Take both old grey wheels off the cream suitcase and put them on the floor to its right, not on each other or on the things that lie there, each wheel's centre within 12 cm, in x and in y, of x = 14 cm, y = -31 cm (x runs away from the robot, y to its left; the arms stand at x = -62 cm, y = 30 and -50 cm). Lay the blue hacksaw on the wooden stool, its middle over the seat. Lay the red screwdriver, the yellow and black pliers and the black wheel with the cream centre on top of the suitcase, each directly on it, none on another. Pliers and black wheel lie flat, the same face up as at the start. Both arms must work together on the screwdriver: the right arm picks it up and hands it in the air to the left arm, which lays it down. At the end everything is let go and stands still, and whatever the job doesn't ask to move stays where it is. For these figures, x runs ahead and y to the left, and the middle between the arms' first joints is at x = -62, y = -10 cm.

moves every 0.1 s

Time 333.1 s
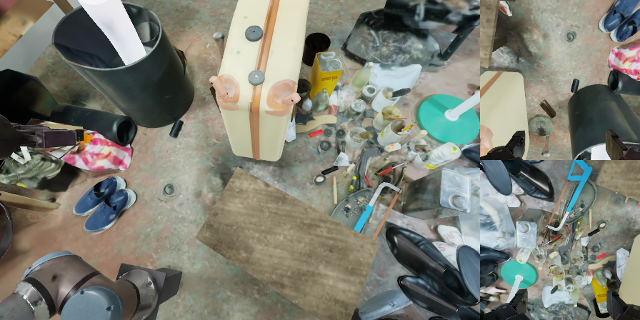C570 R631604266508589545402499519088 L402603304508588548401500515088

R495501506500499500488
R489502511500499500488
R477504523500497500488
R467506534501496500490
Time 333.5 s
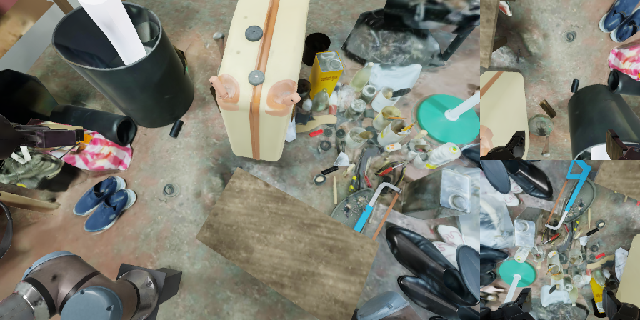C570 R629605268508589545402500518078 L402603304508588548401500515088

R452508548501494500500
R441510560501493500500
R431511569501492500500
R425512574501491500500
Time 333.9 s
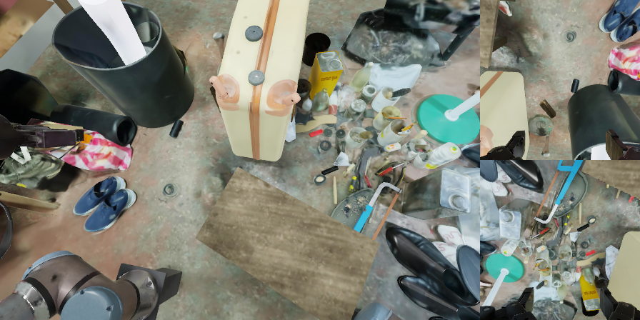C570 R616607281505589546401499512076 L402603304508588548401500515088

R422512578502490500500
R420512579502490500500
R418512580502490500500
R418512581502490500500
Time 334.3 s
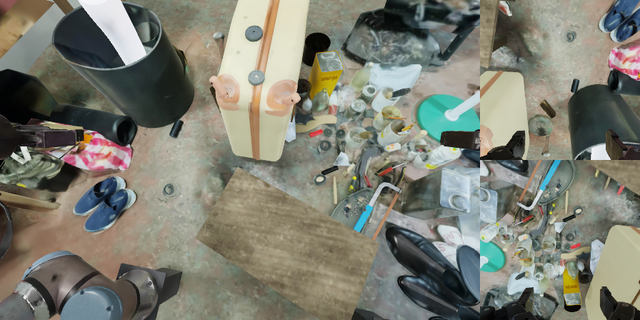C570 R597610300501588548400499504076 L402603304508588548401500515088

R417512581502490500500
R417513581502490500500
R418513581502490500500
R418513581502490500500
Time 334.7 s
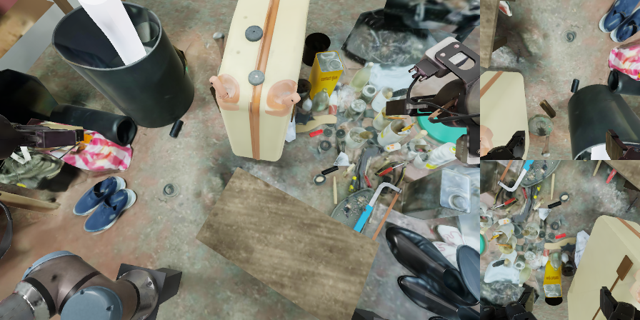C570 R577613319497587549400499495076 L402603304508588548401500515088

R418513581502490500500
R418513581502491500500
R418513581502491500500
R418513580502491500500
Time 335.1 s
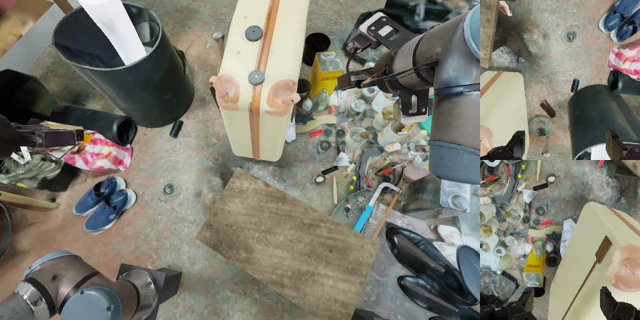C570 R560615336493587549401499488076 L402603304508588548401500515088

R418514580501490500500
R418514580501490500500
R418514580501490500500
R419514580501490500500
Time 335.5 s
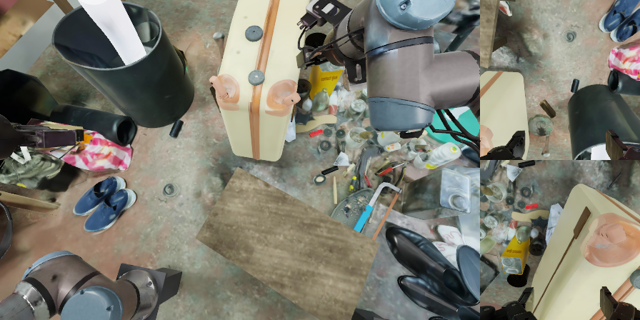C570 R541618355489586550402499480076 L402603304508588548401500515088

R420514579502490500500
R421514578502490500500
R427513572502491500500
R432512566501492500500
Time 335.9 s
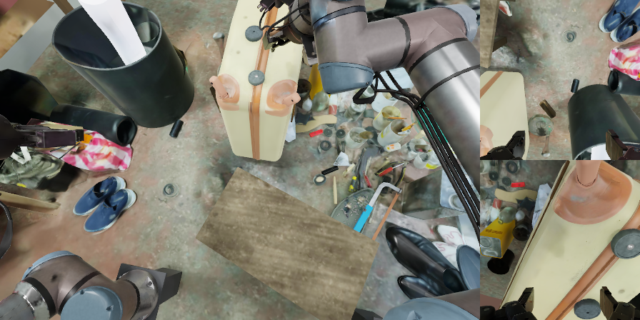C570 R519622377485585550404500472076 L402603304508588548401500515088

R442511556501493500500
R451509547501494500500
R462508535500495500500
R472506526500496500500
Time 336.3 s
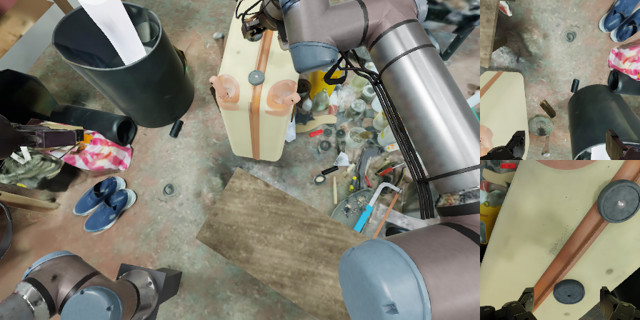C570 R507624388482585550406500467076 L402603304508588548401500515088

R482504516
R489503510
R494502505
R496501502
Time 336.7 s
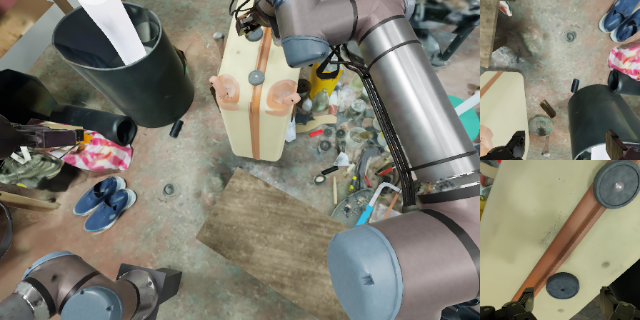C570 R504624391481585549406500465076 L402603304508588548401500515088

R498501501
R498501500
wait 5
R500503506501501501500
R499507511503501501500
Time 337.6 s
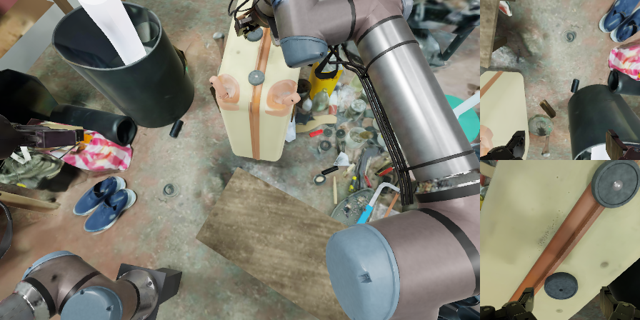C570 R503625392481585549406500465076 L402603304508588548401500515088

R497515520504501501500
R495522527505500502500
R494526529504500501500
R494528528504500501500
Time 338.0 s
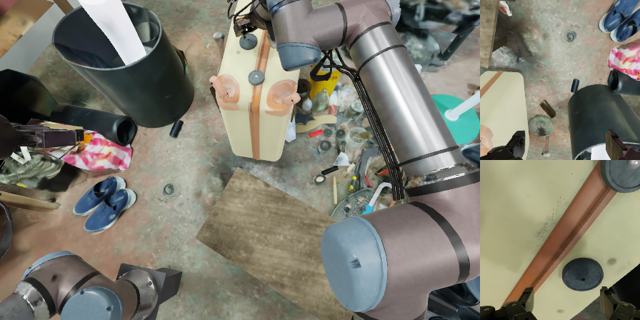C570 R502629396480583552406500465076 L402603304508588548401500515088

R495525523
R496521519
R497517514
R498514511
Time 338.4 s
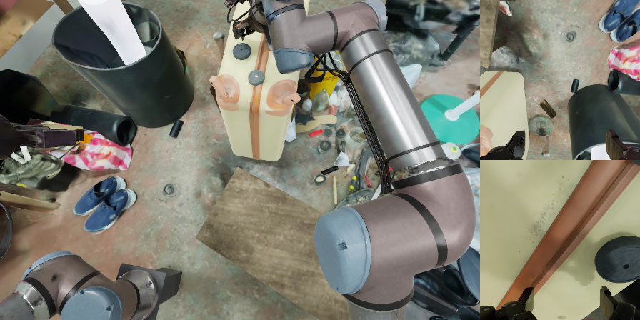C570 R500635402480582554406500465076 L402603304508588548401500515088

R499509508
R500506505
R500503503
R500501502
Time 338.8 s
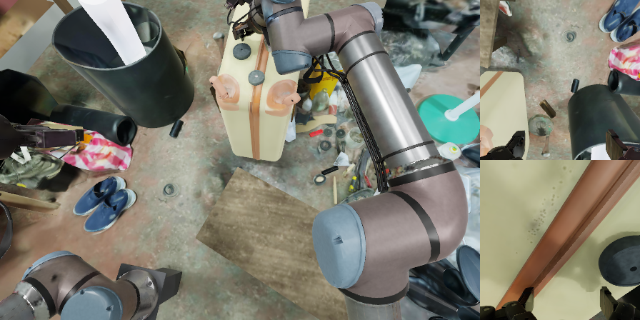C570 R500637403480582554406500465076 L402603304508588548401500515088

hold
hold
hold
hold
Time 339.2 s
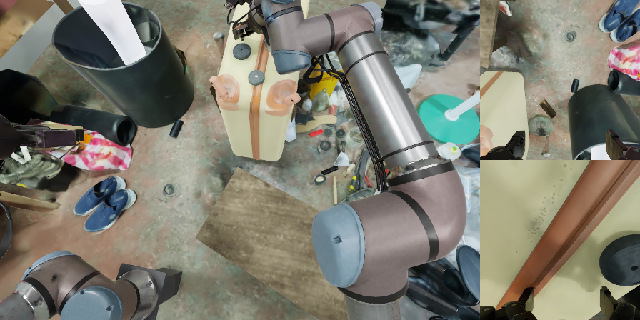C570 R500637403480582554406500465076 L402603304508588548401500515088

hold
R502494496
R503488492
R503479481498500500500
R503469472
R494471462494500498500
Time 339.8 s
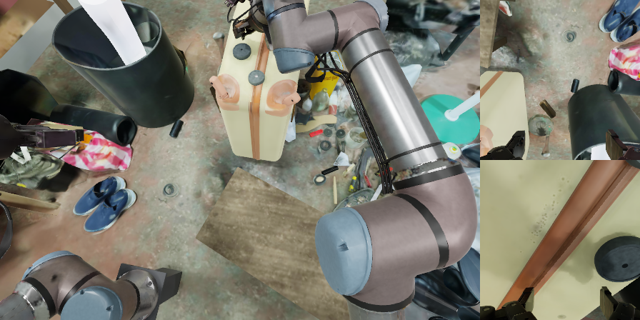C570 R500634401480582553406500465076 L402603304508588548401500515088

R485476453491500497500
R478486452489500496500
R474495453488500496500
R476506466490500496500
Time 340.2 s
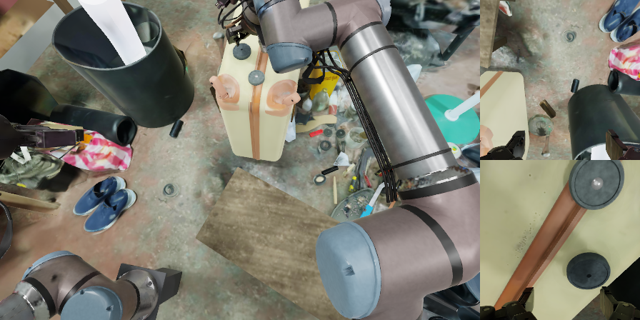C570 R496630389483587546406500465076 L402603304508588548401500515088

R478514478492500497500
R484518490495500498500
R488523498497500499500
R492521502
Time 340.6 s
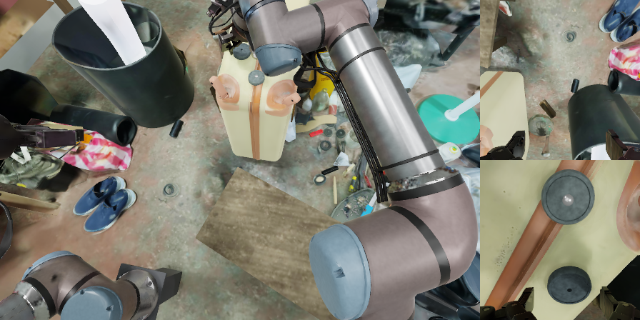C570 R492634386485590541406500465076 L402603304508588548401500515088

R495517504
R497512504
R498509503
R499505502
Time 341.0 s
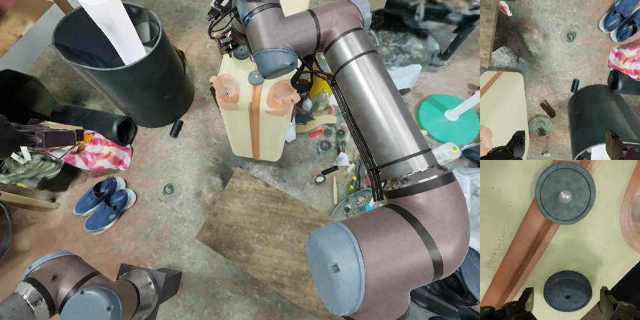C570 R491637386485590541406500465076 L402603304508588548401500515088

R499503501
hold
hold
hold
